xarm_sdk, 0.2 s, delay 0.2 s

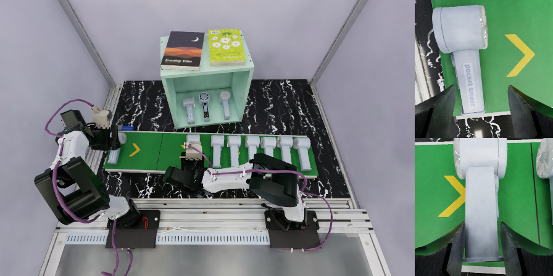R 239 82 74, 92 3 -39, 0 -100 -7, 37. L 287 428 105, 56 -11 -82, -12 -99 5, 57. Camera -117 8 853, 51 1 -86, 1 -100 -1
right.set_servo_cartesian([238.7, 82.0, 74.0, -169.9, -66.7, -9.2])
right.set_gripper_position(366)
left.set_servo_cartesian([286.9, 428.5, 105.3, 176.5, -34.4, -4.6])
left.set_gripper_position(562)

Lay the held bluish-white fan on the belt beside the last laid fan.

right.set_servo_cartesian([243.4, 62.8, 60.6, -184.4, -71.7, 1.4])
right.set_gripper_position(0)
left.set_servo_cartesian([301.1, 444.5, 111.2, 179.5, -34.5, -1.4])
left.set_gripper_position(569)
